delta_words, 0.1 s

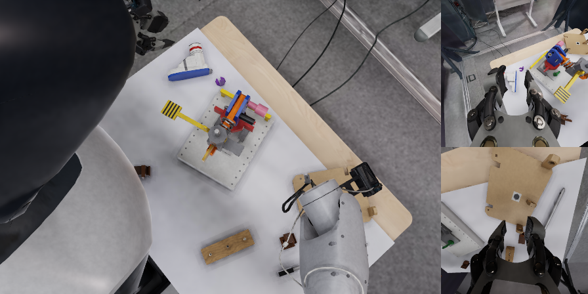R 250 1012 130, 22 96 17, 49 4 -87, 40. L -122 867 500, 85 47 23, 26 -1 -96, 36. Camera 1115, 0 96 26, 100 0 0

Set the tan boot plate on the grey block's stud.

R right 29 down 16 near 14 tipnear 1 cw 15 open 1 L up 1 away 2 tipaway 1 open 1
